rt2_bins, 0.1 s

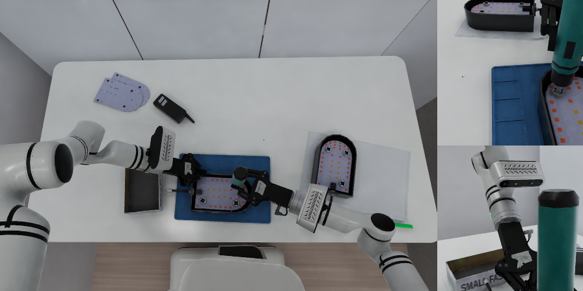R 279 -29 121, 37 90 -23, 93 -38 0, 32. L 311 74 51, -3 -71 -71, -100 4 0, 3. Camera 157 -2 852, 28 4 -96, 2 -100 -3

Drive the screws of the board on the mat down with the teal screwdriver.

0 128 128 126 127 128 128 255 128 128 128 128 128 128 255
